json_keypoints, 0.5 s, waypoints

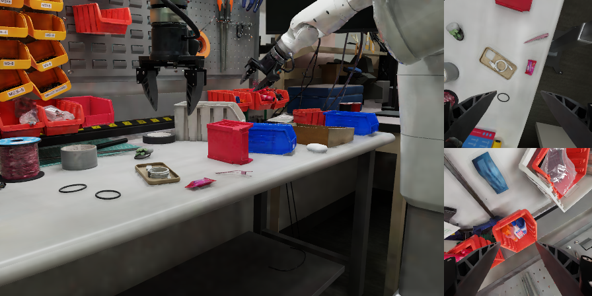R 708 -365 183, 73 7 -67, 32 85 43, 63. L 420 320 166, 0 0 -100, -99 -13 0, 82. Camera -127 840 239, 61 -76 -20, -78 -63 0
{"right": {"points": [619.7, -373.3, 264.1, 694.7, -400.3, 165.2, 721.0, -329.9, 201.0]}, "left": {"points": [420.2, 320.2, 286.2, 369.6, 313.5, 166.1, 471.1, 326.6, 166.2]}}

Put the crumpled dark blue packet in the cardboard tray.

{"right": {"points": [614.3, -369.2, 242.1, 686.3, -374.4, 137.3, 686.8, -295.7, 167.7]}, "left": {"points": [420.2, 320.2, 286.3, 369.7, 313.5, 166.2, 471.2, 326.7, 166.4]}}
